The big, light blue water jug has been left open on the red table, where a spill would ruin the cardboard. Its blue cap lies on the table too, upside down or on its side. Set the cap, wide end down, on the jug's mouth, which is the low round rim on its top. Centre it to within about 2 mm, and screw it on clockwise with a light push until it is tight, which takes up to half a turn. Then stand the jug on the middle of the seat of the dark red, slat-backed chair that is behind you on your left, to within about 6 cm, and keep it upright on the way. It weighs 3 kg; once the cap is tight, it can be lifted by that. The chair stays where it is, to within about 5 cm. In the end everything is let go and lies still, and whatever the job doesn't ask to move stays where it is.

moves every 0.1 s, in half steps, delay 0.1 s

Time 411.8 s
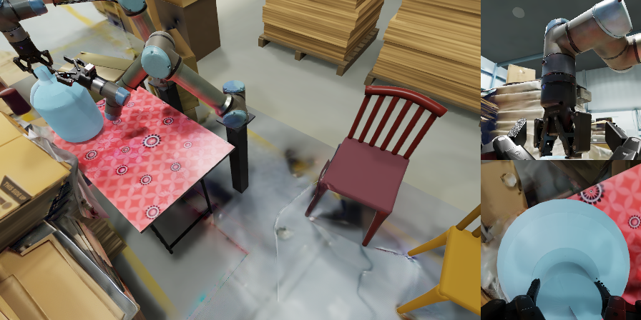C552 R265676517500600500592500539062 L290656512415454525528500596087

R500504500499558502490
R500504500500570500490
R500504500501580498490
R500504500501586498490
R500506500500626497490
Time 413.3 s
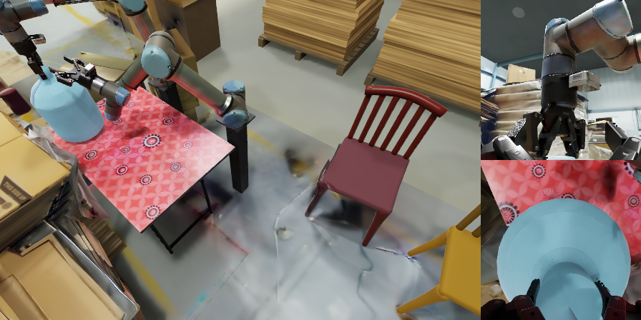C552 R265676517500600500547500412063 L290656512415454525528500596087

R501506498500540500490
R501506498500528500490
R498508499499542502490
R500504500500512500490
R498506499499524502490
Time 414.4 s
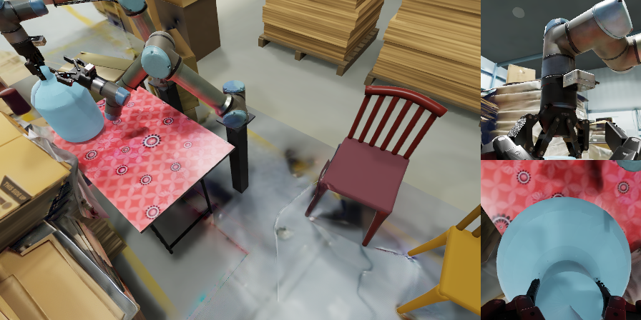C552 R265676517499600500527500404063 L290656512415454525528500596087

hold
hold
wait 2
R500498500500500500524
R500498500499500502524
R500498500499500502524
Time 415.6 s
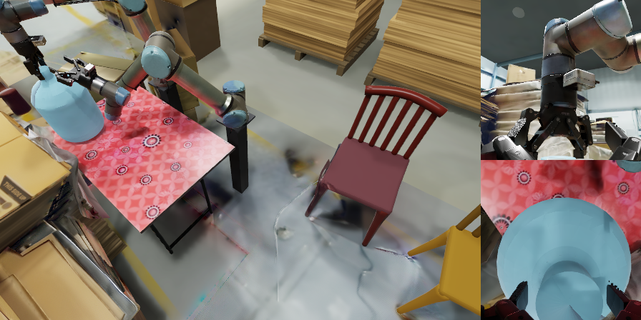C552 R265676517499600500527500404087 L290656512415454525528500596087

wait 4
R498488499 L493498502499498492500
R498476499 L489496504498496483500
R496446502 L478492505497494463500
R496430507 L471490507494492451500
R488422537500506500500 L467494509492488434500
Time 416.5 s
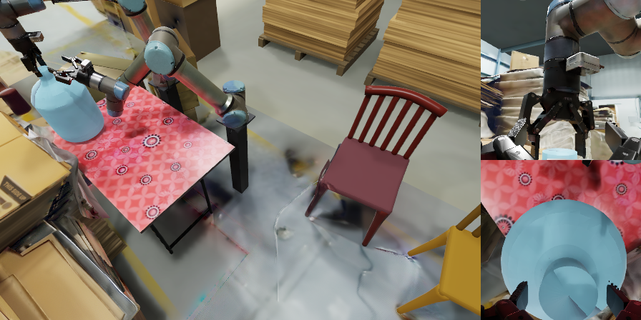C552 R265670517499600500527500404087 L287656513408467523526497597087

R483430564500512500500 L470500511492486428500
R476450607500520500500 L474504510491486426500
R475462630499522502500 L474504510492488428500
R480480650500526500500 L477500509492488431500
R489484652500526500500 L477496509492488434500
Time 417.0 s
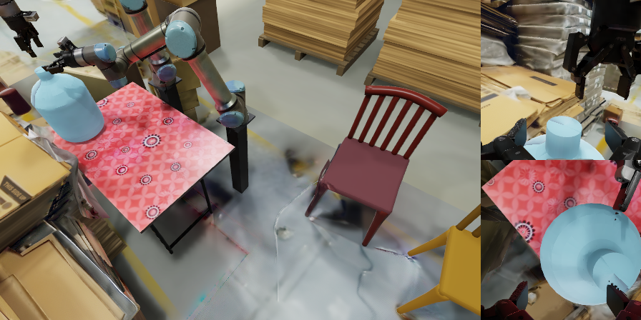C552 R261657537499600500515500401087 L279658514404524514513493599087

R500488653500528500500 L478496508491488436500
R508490657500530500500 L478494508493490437500
R516494643500528500500 L480494509494490438500
R522498630498526499500 L480498509493488440500
R520502589500518500500 L486498507492490447500
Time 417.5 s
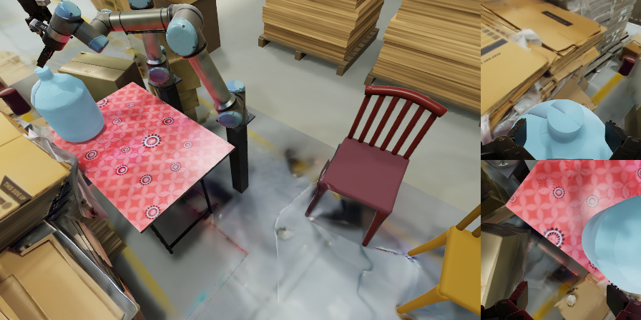C552 R262655571499600500493500400087 L274657516427569504500495600087

R516502560500514500500 L492496506493492455500
R507502524 L497498503497494469500
R503500513 L499500504498496480500
L502502501499498492500
hold
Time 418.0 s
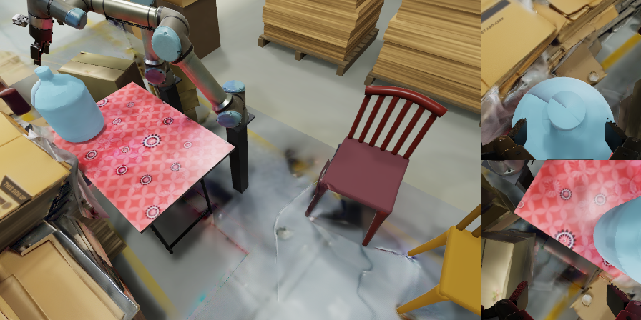C552 R264655581499600500485500401087 L273657517449586497494500600087

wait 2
L493506502
L490516502
L477536502
L472550503
L465564502
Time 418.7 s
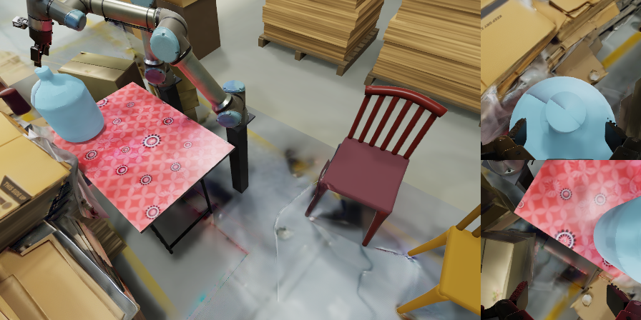C552 R264655581499600500485500401087 L271661517450586497494500600087

L465566502
L467560499
L473550498
L483534496
L488524498
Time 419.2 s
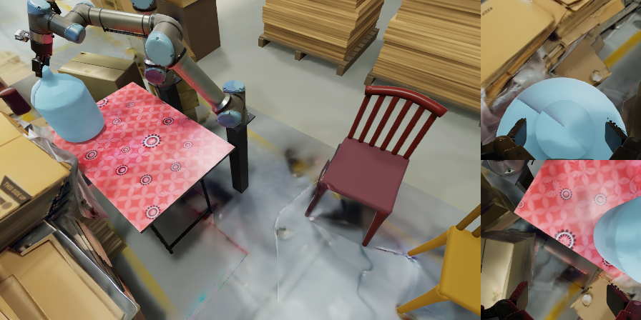C552 R264655581499600500485500401087 L264673518450586497494500600087

L494512498500500500460
L497508500500500500460
L500504500500500500460
L500502500498500499460
L502502501501500498460
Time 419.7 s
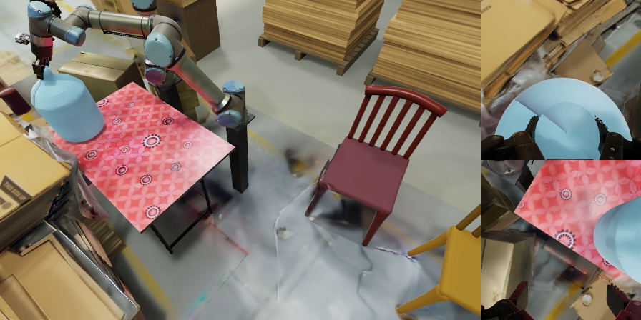C552 R264655581499600500485500401087 L263675517450586497494500600062

L502502501501500498460
L502502501500500500460
hold
hold
hold
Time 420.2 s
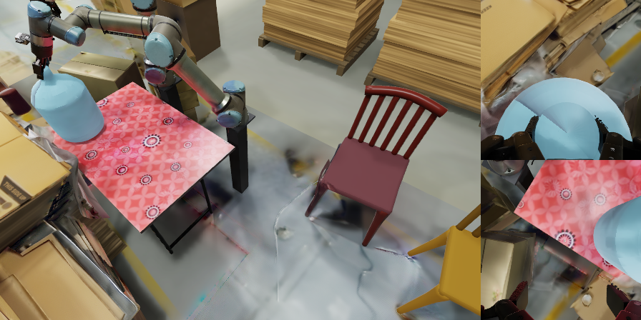C552 R264655581499600500485500401087 L263675517450586496494500600062

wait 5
L502496501
L502490501
L502476501
L499464502
L496450502
L496442502
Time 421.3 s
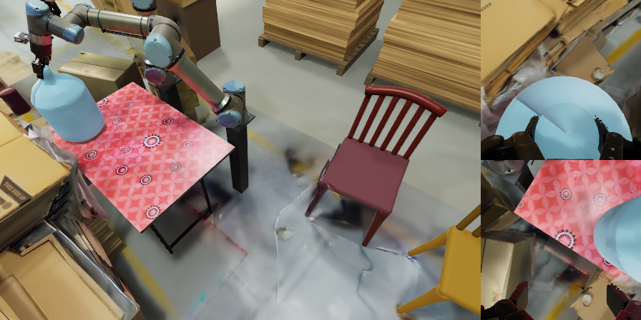C552 R264655581499600500485500401087 L263674517452588496494501600062

L497450500
L500460500
L500470500
L497476500
L497482500
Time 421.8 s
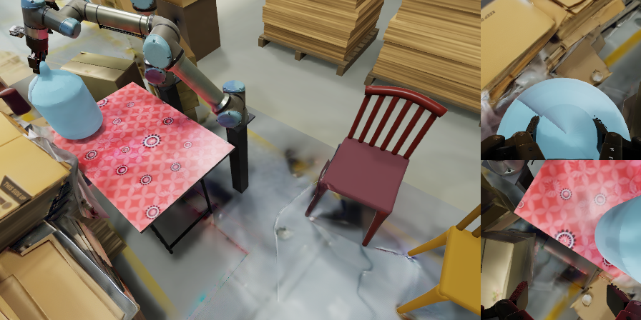C552 R264655581499600500485500401087 L263668517452587496494501600061

L497480500
L500482500
L500480500
L500480500
L500478500
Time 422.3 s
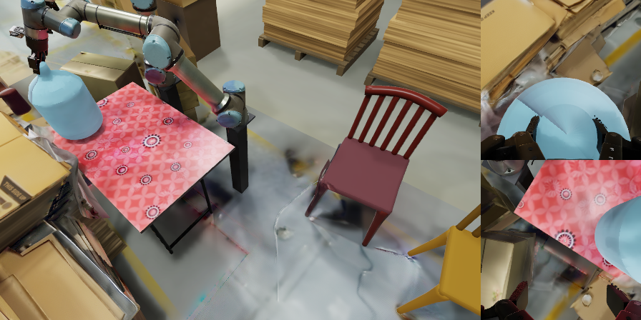C552 R264655581499600500485500401087 L263668517452588496494501600061

L500478500
L505476497
L509472492
L525466482502498504490
L536460472502496504490
L557458462501494506490
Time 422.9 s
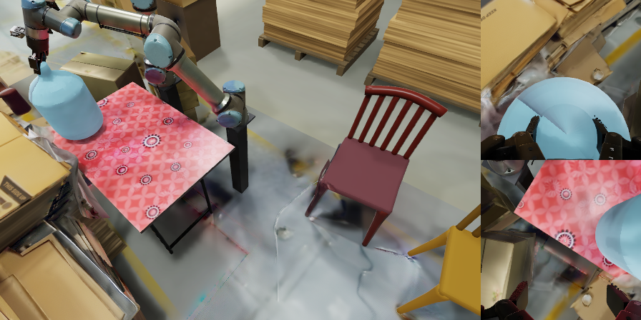C552 R264655581499600500485500401087 L265668516452588496493501600061

L565456455501494506490
L588454443501490506490
L599452434501488506490
L624458426499486504490
L634462416499486504490
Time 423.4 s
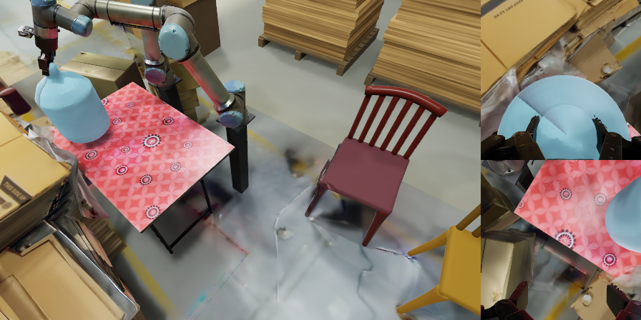C552 R264655581499600500485500401087 L284663504452588493486500599061

L648468412499484504490
L652472410501482506490
L656476411501480506490
L656480408501478506490
L655484410499476504490
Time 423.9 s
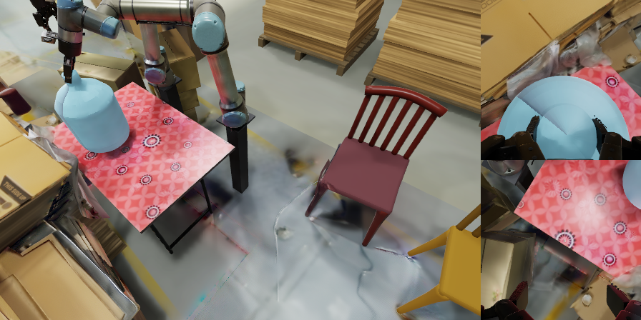C552 R264655581499600500485500401087 L317661485454588487473500596061

L653486409499476504490
L652486410499474504490
L653488409499474504490
L655488410499470504490
L655490410500470503490
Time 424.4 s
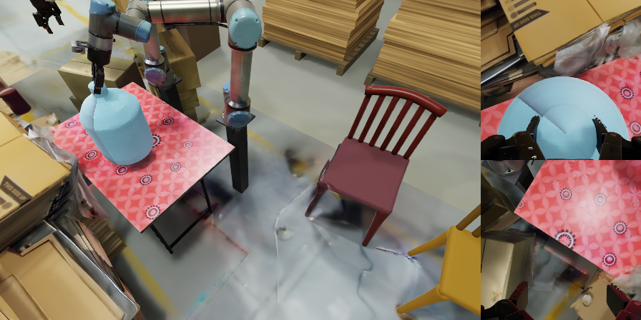C552 R264655581499600500485500401087 L352661464457587478455501589061

L653490409500466503490
L653490409499466504490
L652490410499464504490
L654490412497464503490
L652492413499462502490
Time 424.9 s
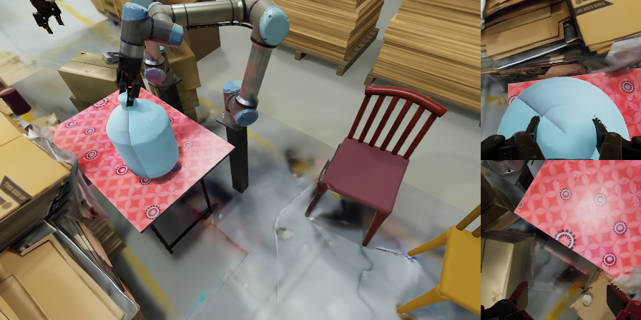C552 R264655581499600500485500401087 L387661444464588468433500574061

L655492413497460503490
L658490415497458503490
L657490420497458503490
L660490425499458502490
L662492429499458502490
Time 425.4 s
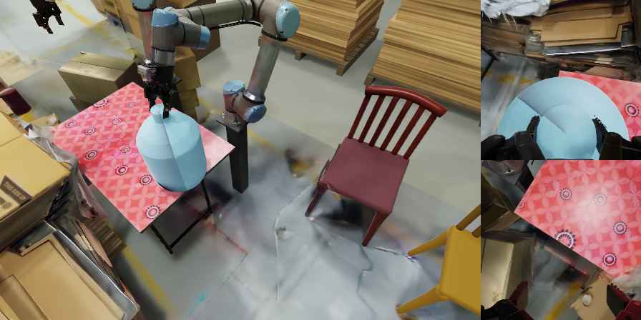C552 R264655581499600500485500401087 L423662425476587458413500550061

L667490439497458503490
L670490446497458503490
L673490456497456503490
L673490464499456502490
L677490477497456500490
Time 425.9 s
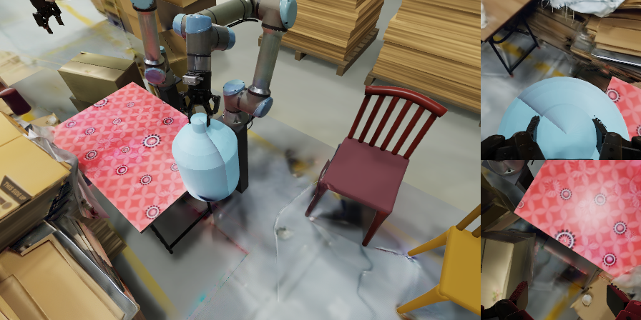C552 R264655581499600500485500401087 L461662413491588453402500518061

L678490486497458500490
L678488502496458502490
L677490509496458502490
L675494520497456500490
L675496527496456499490
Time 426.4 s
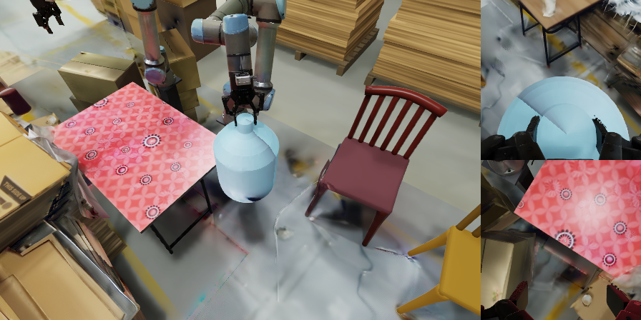C552 R264655581499600500485500401087 L501662412508588453401500484061

L671502538497458500490
L669506544497458500490
L667510549497460500490
L664516553497458497490
L663520557497460497490
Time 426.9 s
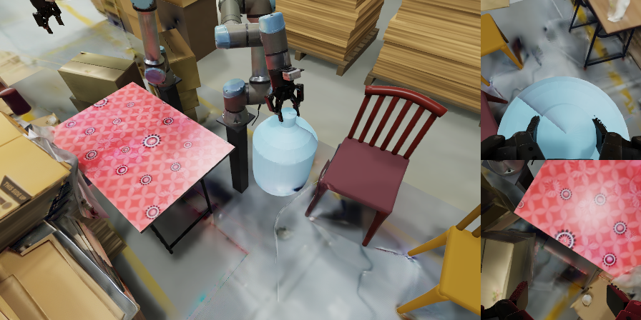C552 R264655581499600500485500401087 L539665422523588458412500453061

L659526559497462500490
L658532560497464500490
L655538561496464499490
L655544561497466497490
L655546561497468497490
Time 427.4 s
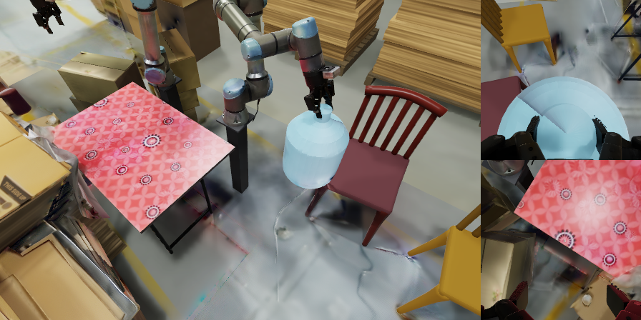C552 R264655581499600500485500401087 L575675436534588467430500429061

L653552559498470499490
L652554561497470497490
L652556561497472497490
L651558560497474497490
L650562557497478497490
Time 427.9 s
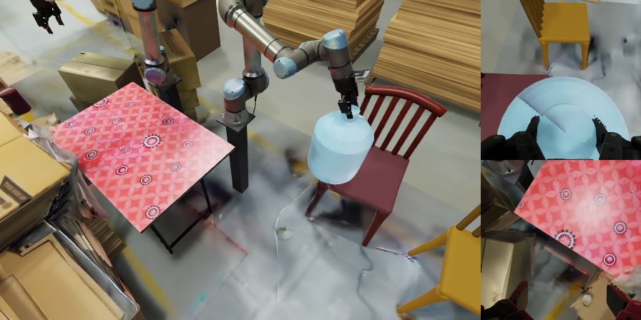C552 R264655581499600500485500401087 L609690450541588476448501415061

L650566557498478496490
L646568559498480496490
L642570560498480496490
L635570560497482497490
L631570559497484497490
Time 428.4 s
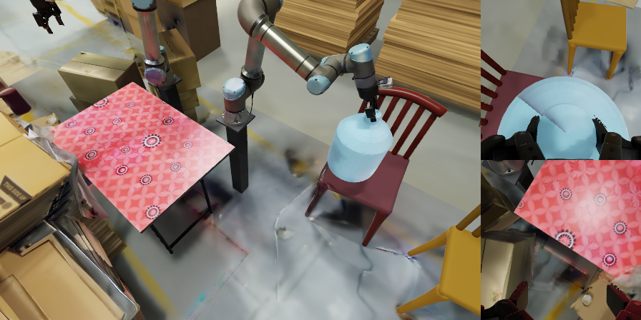C552 R264655581499600500485500401087 L641708464544588483463501407061

L625568556497486497490
L619568557498486496490
L609564554498486496490
L600560554498488496490
L587552549498490496490
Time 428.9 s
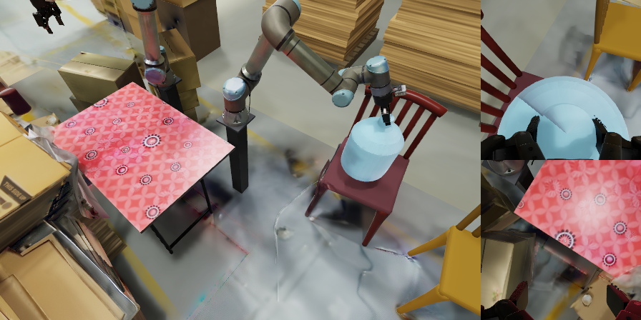C552 R264655581499600500485500401087 L667727477546588488474501403061

L575544544498492496490
L560534534498494496490
L553526531498494496490
L543516523498496496490
L537510518
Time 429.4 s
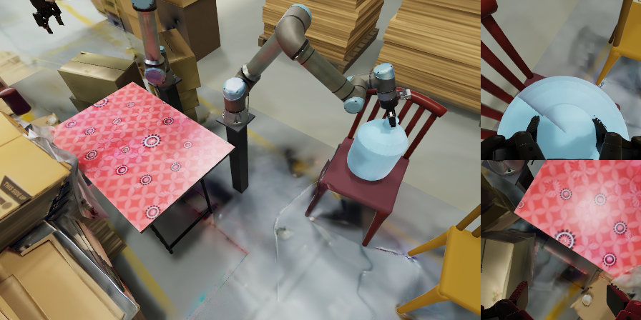C552 R264655581499600500485500401087 L680740487546588491480501402061

L527502512498498496490
L519496508
L513488503
L512484502
L510482498
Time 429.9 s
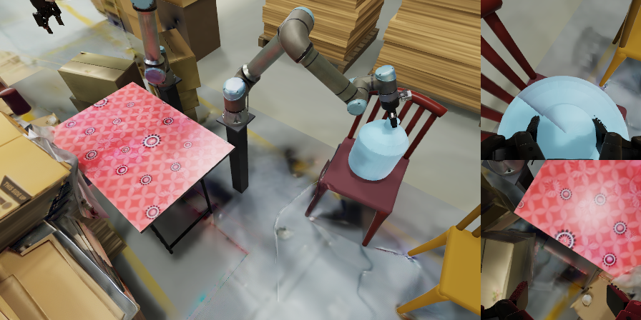C552 R264655581499600500485500401087 L684744490546588492481501402061

L510482498
L510482498
L507482498
L507482498
L507482498
L507490498
L507498498
L507500498
L506502499
L507502498
L507500498
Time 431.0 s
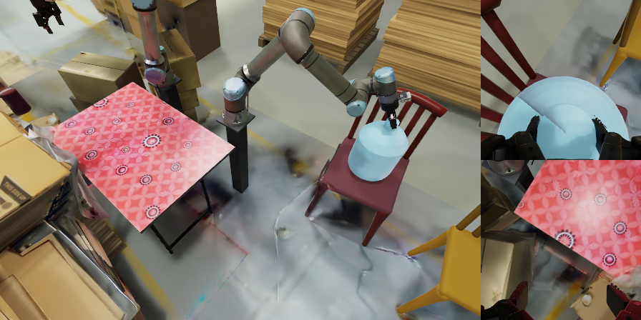C552 R264655581499600500485500401087 L684746489547588491481500402061

L507500498
L506498499
L506502499
L506504499
L507502498
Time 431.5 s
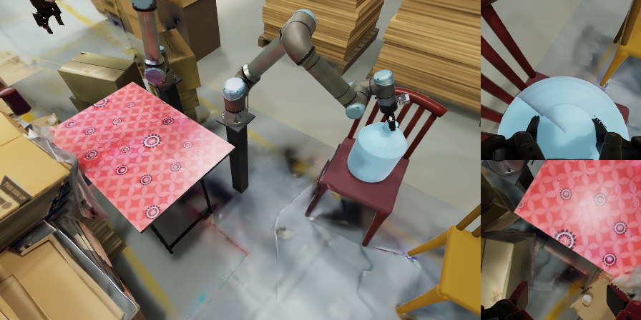C552 R264655581499600500485500401087 L684750489547588491481501402061

L507502498
L506500499
L503504500
L500508500
L500510500
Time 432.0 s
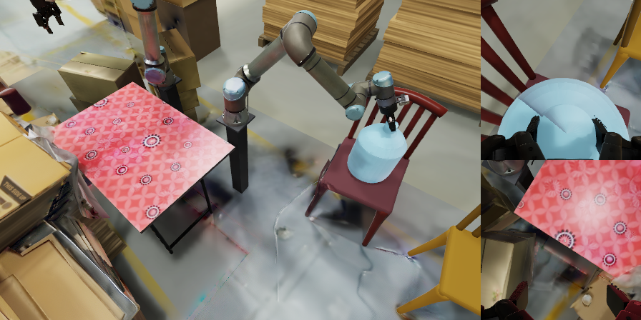C552 R264655581499600500485500401087 L685750489548587491481500402061

L500514500
L497516500
L500500500500500500490
L500500500
hold
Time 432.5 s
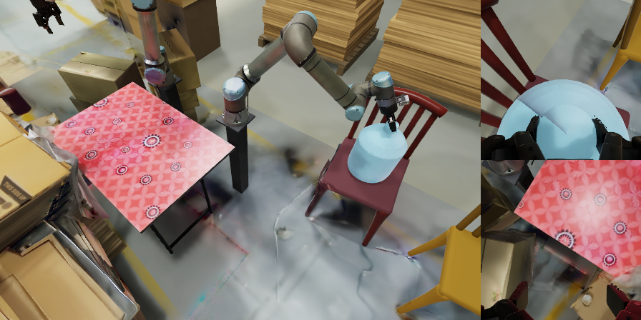C552 R264655581499600500485500401087 L685750489549587491481500402061

hold
hold
L500500500500500500527
L500500500500500500527
L500500500500500500527
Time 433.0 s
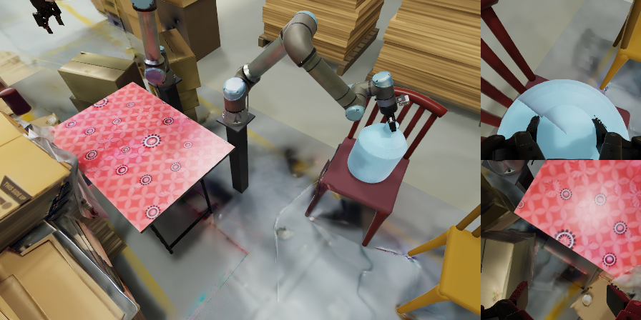C552 R264655581499600500485500401087 L685751489549587491481500402063

L500500500500500500522
L500500500500500500510
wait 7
L492482501
L482466503
L464434506
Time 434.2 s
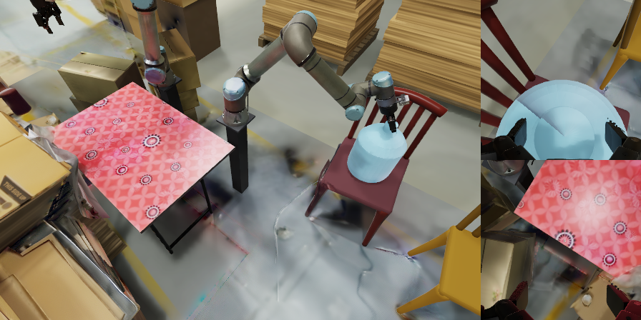C552 R264655581499600500485500401087 L685749489549587491481500402087

L454418509
L451412509
L455422510
L468442507
L475458505
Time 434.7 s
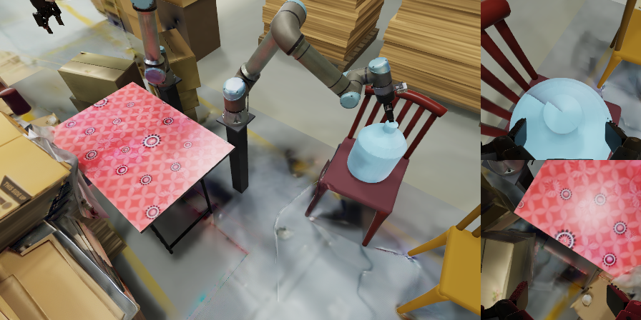C552 R264655581499600500485500401087 L675733491549587491481500402087

L489480501
L494490501
hold
hold
hold
